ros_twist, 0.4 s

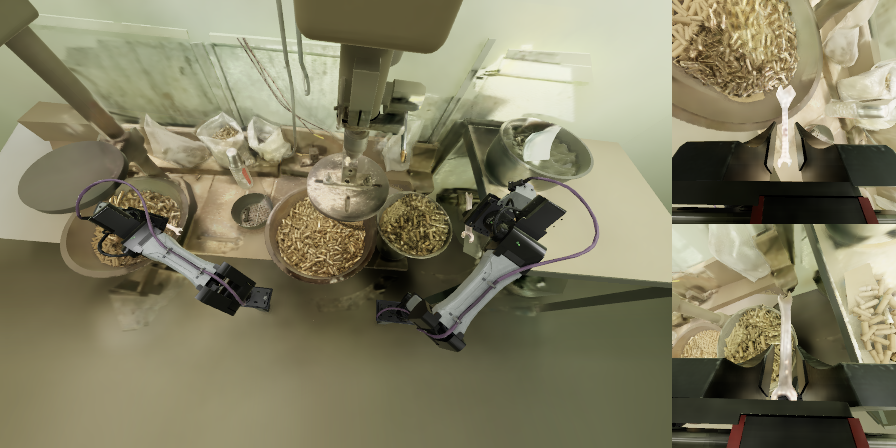R 252 -423 378, 84 -9 -54, -23 -95 -20, 33. L 170 577 255, 54 61 -58, 84 -34 42, 28. Camera -119 -14 939, 46 0 -89, 9 -99 5

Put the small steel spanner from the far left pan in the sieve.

right_twist: {linear: {x: -0.018, y: 0.121, z: -0.015}, angular: {x: 0.12, y: -0.05, z: 0.12}}
right_gripper: {position: 0.000}
left_twist: {linear: {x: 0.054, y: -0.062, z: -0.007}, angular: {x: 0.07, y: 0.06, z: -0.26}}
left_gripper: {position: 0.000}
